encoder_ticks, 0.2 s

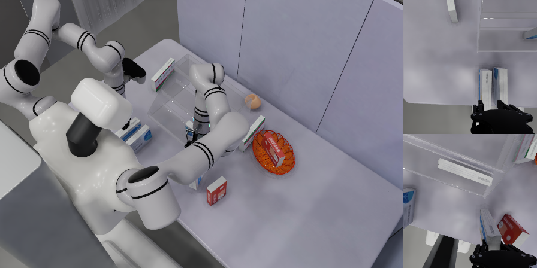R joints 76 104 -124 -54 -103 -105 215, 269 -106 145, -32 -12 -94, 31 -95 2, 23. L joints -54 -71 142 113 102 82 106, 217 198 128, -9 3 -100, -4 -100 -3, 37. Camera -189 -528 1315, 40 35 -85, 65 -76 -1
2916,3229,639,1435,878,858,4494,23,1436,1240,3668,3329,3210,2983,3257,37

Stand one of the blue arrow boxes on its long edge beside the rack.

2857,3186,655,1281,877,868,4542,18,1436,1240,3668,3329,3210,2983,3257,37
